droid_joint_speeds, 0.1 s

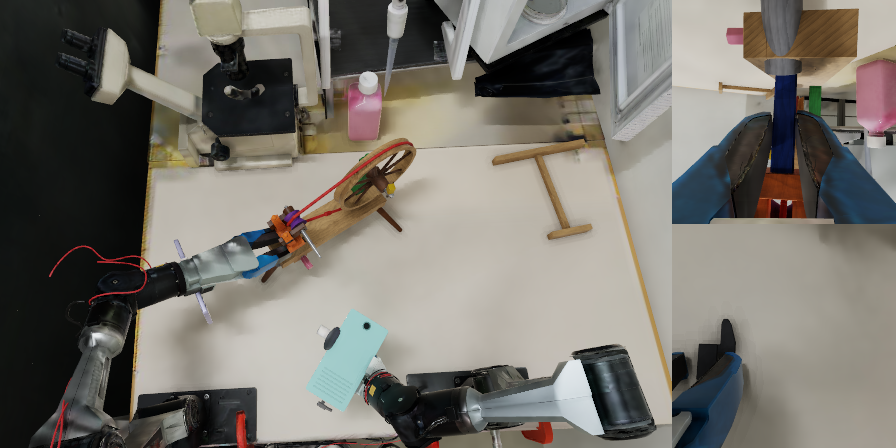R joints 95 71 -32 -38 43 -158, 88 -34 28, 39 34 -86, 80 -59 13, 34. L joints 11 77 -36 -71 58 72, 301 62 157, 36 -80 -49, 90 43 -3, 16. Camera 46 -24 984, 32 -1 -95, -7 -100 -1

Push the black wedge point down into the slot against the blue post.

[0.01, -0.02, 0.01, 0.00, 0.01, 0.00, 0.75, 0.00, 0.00, 0.00, 0.00, 0.00, 0.00, 1.00]
